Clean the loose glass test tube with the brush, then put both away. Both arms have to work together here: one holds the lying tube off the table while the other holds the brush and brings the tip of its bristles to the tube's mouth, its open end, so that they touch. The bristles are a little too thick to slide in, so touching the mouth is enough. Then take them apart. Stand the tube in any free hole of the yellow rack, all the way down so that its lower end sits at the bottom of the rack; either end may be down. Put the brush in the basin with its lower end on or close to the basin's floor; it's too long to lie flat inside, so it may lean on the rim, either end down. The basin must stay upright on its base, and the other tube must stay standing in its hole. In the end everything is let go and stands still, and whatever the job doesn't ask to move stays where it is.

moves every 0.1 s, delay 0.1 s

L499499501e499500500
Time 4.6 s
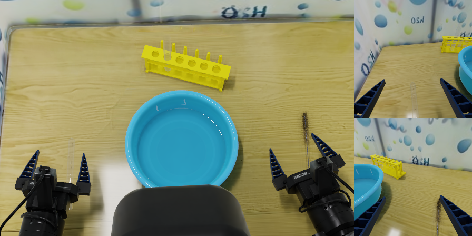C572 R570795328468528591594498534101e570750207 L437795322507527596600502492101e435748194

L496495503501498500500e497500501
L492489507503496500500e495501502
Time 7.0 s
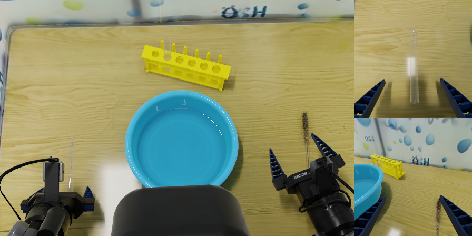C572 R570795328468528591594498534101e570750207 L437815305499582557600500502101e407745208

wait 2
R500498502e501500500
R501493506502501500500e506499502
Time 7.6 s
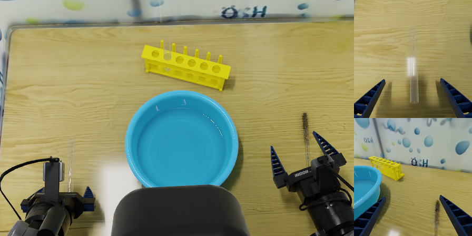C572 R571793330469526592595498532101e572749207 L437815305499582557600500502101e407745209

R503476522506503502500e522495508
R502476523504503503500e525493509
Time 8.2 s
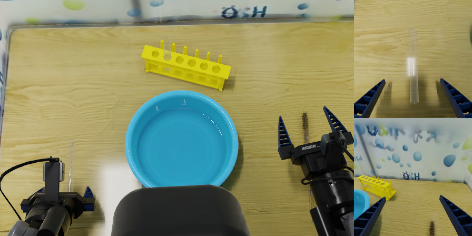C572 R575781343479520596598505520101e589744214 L437815305499582557600500502101e407745209

R501514506489504502500e531482517
R502524498485504502500e531480517
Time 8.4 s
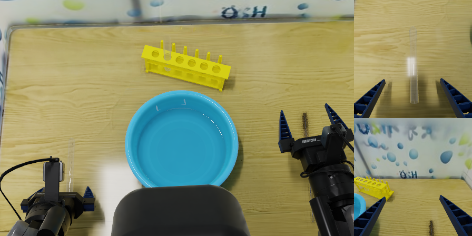C572 R576783344482525595598507517101e594741216 L437815305499582557600500502101e407745209

R504532490482504500500e529478518
R505538482480504497500e526478517
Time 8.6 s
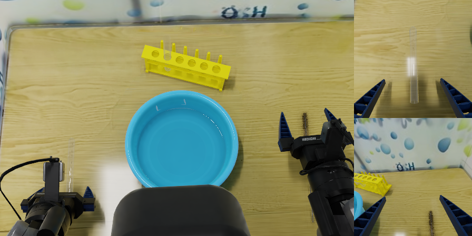C572 R577789343485536592599510512101e600737219 L437815305499582557600500502101e407745209

R507540474478504496500e522478516
R509539467478502495500e520479515
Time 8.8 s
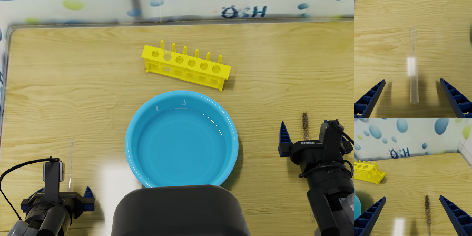C572 R579798339490551586599510506101e605732223 L437815305499582557600500502101e407745209

R511535464479501494500e517480514
R512530464481501494500e514482513
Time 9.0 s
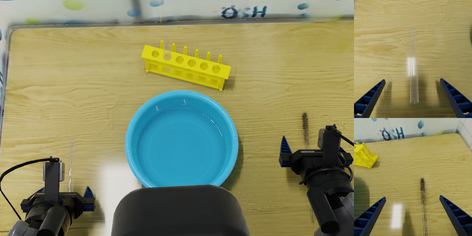C572 R581806331493564576600507503101e609728226 L437815305499582557600500502101e407745209

R511523468484501495500e510485511
R509516475488501495500e507490508
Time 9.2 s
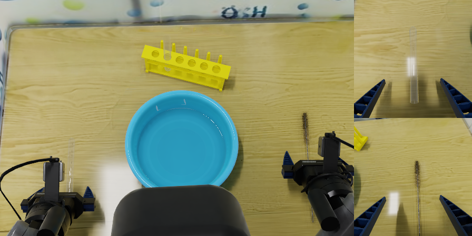C572 R584812324497574567600503501101e612725228 L437815305499582557600500502101e407745209

R505508486493500497500e504494505
R500503495e502497502
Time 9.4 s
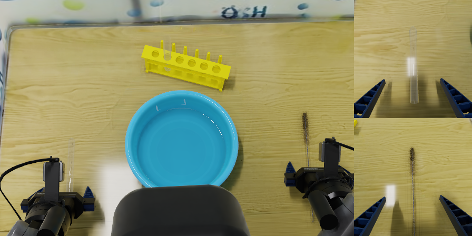C572 R586815319500579561600500500101e613723229 L437815305499582557600500502101e407745209

hold
hold
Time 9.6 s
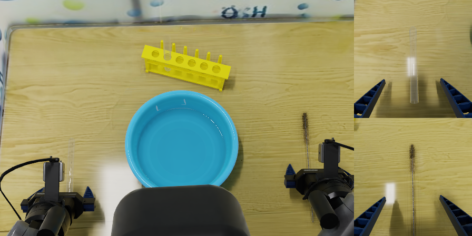C572 R586816318500580560600500500101e613722230 L437815305499582557600500502101e407745209

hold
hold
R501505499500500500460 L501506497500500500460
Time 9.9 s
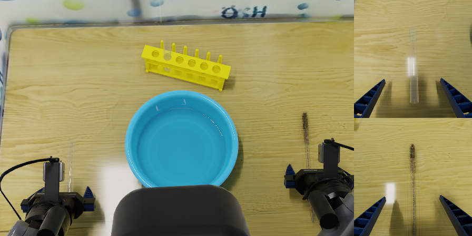C572 R586815318500580560600500500101e613722230 L437815305499582557600500502101e407745209

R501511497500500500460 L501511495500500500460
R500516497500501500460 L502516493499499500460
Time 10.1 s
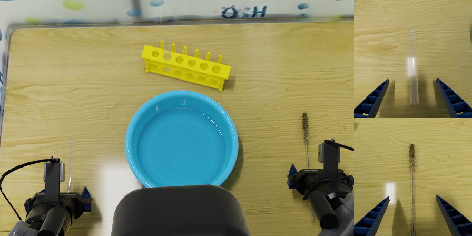C572 R586817318500580560600500500077e613723229 L437816304499582558600500501077e407746208

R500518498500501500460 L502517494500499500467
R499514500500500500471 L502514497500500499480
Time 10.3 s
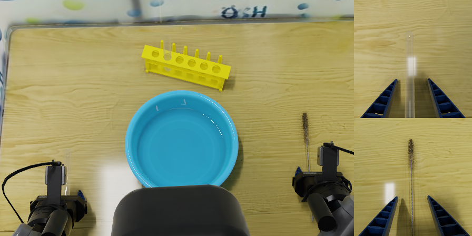C572 R586820318501580560600499500047e611725229 L437820303499582557600500501049e408746208

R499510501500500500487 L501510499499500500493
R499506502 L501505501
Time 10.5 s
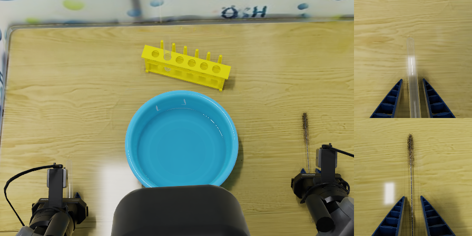C572 R586823318501580560600499499027e610728229 L437823302499582557600500501036e409746207

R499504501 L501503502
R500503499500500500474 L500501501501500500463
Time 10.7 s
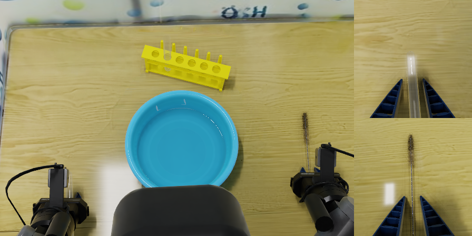C572 R586823318501580561600499499026e610728229 L437823303499582557600500501036e409747208

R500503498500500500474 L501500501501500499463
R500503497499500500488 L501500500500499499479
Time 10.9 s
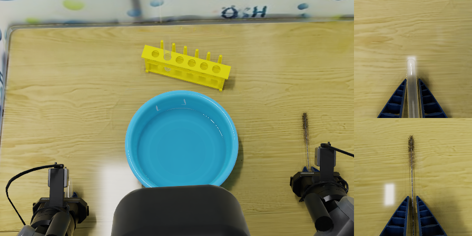C572 R586823319501579561600499500007e610729229 L437823303499582557600500501020e409747208

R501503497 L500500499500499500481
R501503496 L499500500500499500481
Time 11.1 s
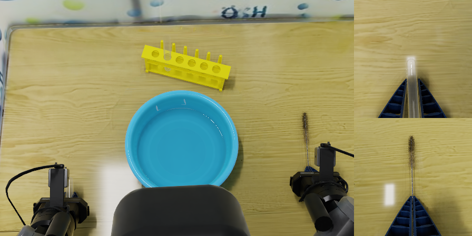C572 R586823319501579561600499500002e610729229 L438823303499582557600500501019e409747208

R501503496 L500501500500500500481
R501496497 L500495500
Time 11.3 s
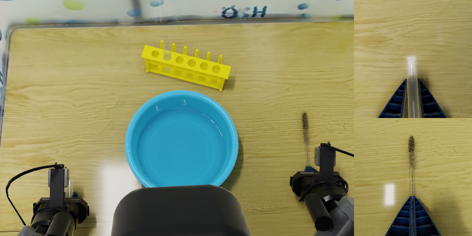C572 R586823319501579561600499500002e610728229 L437823303499582557600500501019e409747208

R501490497 L500490500
R500477499 L500477500
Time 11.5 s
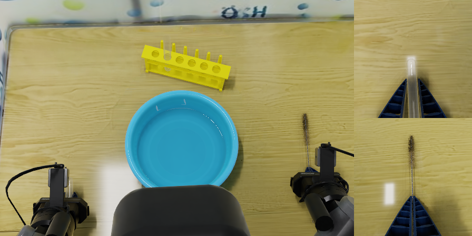C572 R586822318501580560600499500002e610727229 L438822303499582557600500501019e409747208

R500468499 L499468499
R500464500 L499464501
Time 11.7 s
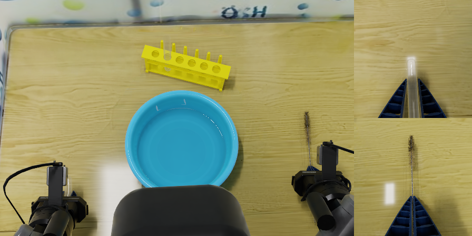C572 R586817318501580560600499500002e613724229 L438817303499582557600500501019e408746207

R501464499 L499465500
R501479499 L499479500
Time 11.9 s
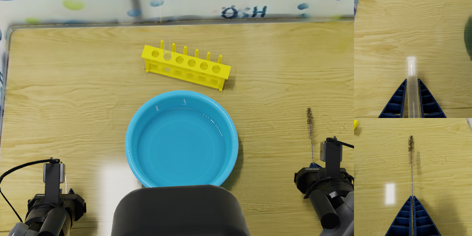C572 R586809318501580560600499499002e615718230 L438809303499582557600500501019e406744208

R501494499 L499493501
R500501498
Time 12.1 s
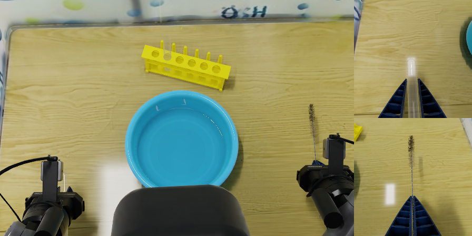C572 R586806318501580561600499500002e616715230 L438806303499582557600500501019e405744208

hold
hold
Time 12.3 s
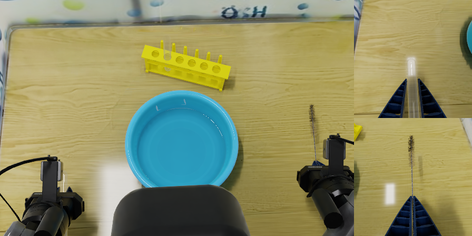C572 R586806318501580560600499500002e616715230 L438806303499582557600500501019e405744208

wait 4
L503504514500498500490
L506507528
L507503524
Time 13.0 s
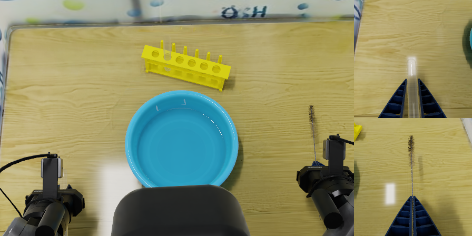C572 R586806318501580560600499500002e616715230 L438807306498582557600501503019e406746211

L506507523500498499490
L507515527
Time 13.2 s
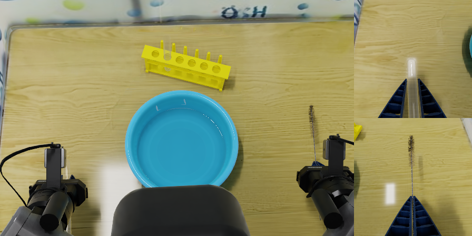C572 R586806318501580560600499500002e616715230 L439808311498582557600500504019e408749216

L508514530501498499490
L507517528501498500490
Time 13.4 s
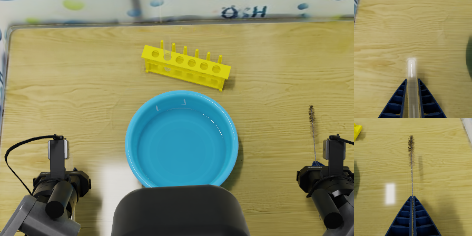C572 R586806318501580560600499500002e616715230 L440811317497582557600500506019e410752221

L507521528501498500490
L507518522
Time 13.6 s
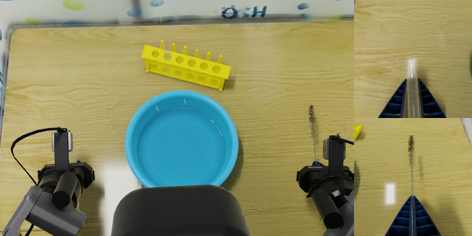C572 R586806318501580560600499500002e616715230 L441815322496582557600500507019e413754226

L505515514
L504515511500499500490
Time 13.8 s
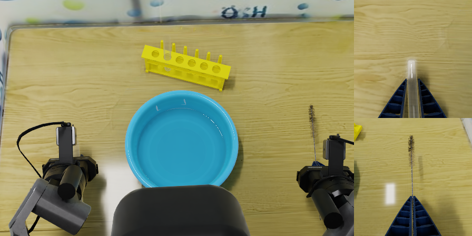C572 R586806318501580560600499500002e616715230 L442820326496582557600500508019e415756230

L503511507
L503506504
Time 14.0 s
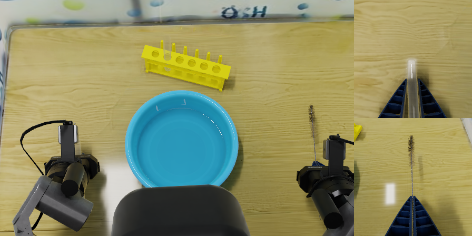C572 R586806318501580560600499500002e616715230 L442823328495582557600501508019e416757231

L502503501500500499517
L503501501500500499517
